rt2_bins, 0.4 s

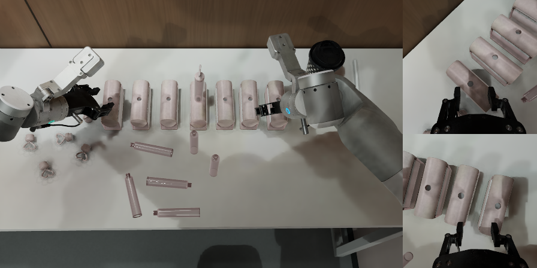R 572 -169 101, 42 12 -90, 26 -97 -1, 44. L 587 227 105, 55 -40 -73, -69 -71 -14, 43. Camera 146 3 872, 42 -1 -91, 1 -100 2

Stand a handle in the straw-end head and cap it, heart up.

0 93 156 136 127 130 183 98 122 153 118 102 119 120 98
